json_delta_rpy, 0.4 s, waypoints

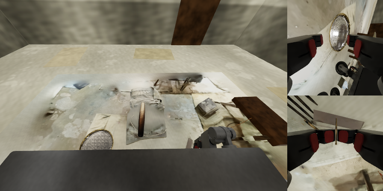R 310 -492 51, 0 -1 -100, 93 -37 0, 1. L 216 552 113, 63 -43 -65, 53 -38 76, 106. Base. Camera 137 -1 1007, 67 -3 -74, -2 -100 2

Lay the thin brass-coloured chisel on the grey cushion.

{"right": {"position": {"x": 100.8, "y": 21.9, "z": 117.5}, "rotation": {"roll": -1.2, "pitch": -3.5, "yaw": 24.1}, "grip": 0.00}}
